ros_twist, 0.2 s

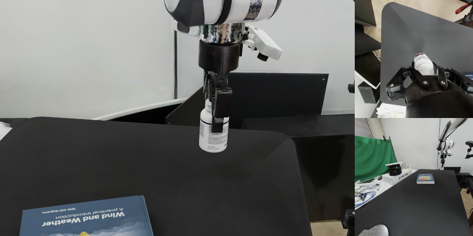R 415 -456 124, 3 2 -100, -27 96 1, 56. Camera 366 338 535, 14 -88 -45, -99 -15 0

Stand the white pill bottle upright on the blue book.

twist: {linear: {x: 0.060, y: 0.113, z: 0.011}, angular: {x: 0.00, y: 0.00, z: 0.00}}
gripper: {position: 0.016}
